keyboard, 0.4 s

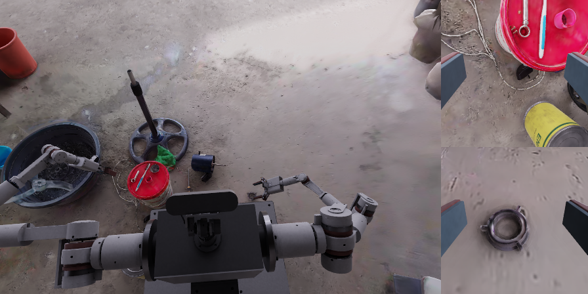R 169 1442 550, -75 66 1, 2 0 100, 78. L -573 1106 519, 31 94 13, 93 -28 -25, 77. Camera 1502, -2 86 51, 100 2 0

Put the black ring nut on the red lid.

R> a4 f10 s4
